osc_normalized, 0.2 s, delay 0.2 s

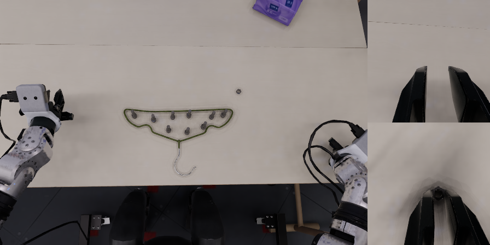R 327 -408 12, 45 -37 -82, -62 -78 1, 12. L 339 334 93, 85 21 -49, 24 -97 0, 22. Camera 151 24 719, 26 -1 -97, 15 -99 5

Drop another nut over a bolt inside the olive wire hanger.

[-0.001, 0.088, 0.018, 0.011, -0.024, 0.076, 1.00, 0.000, 0.000, 0.000, 0.000, 0.000, 0.000, 0.46]
